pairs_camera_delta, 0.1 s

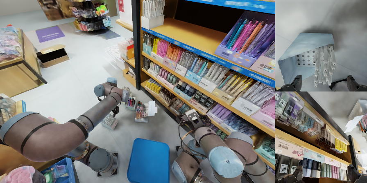R 286 120 605, 6 -33 94, -100 3 7, 88. L -236 200 885, -17 92 36, 93 27 -26, 87. Camera 966, -3 -65 -76

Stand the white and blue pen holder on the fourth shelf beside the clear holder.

L: position x=-1 y=+13 z=+9 rotation rx=-0.1 ry=+0.1 rz=+0.0 grip=+1
